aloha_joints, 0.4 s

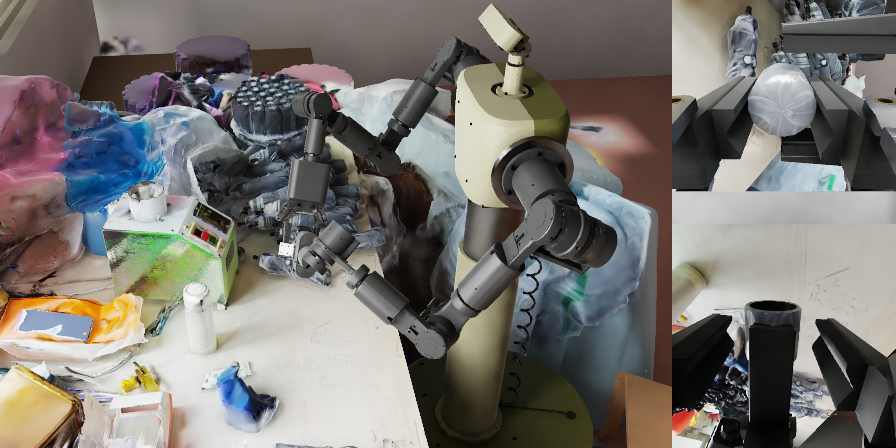R joints -55 103 83 -97 21 113 114, 467 -39 205, 21 50 -84, -98 5 -21, 53. L joints -119 -98 123 -91 -53 74 -34, 469 -34 198, 5 -86 -50, -20 -50 84, 32. Camera 533 1500 1315, -8 -82 -56, -99 10 0
[-2.072, -1.707, 2.155, -1.580, -0.922, 1.300, -0.588, 0.41, -0.952, 1.798, 1.449, -1.695, 0.374, 1.972, 1.997, 0.69]

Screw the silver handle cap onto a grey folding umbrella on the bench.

[-2.091, -1.651, 2.172, -1.617, -0.969, 1.295, -0.620, 0.00, -0.760, 1.673, 1.397, -1.555, 0.516, 2.101, 1.839, 0.81]
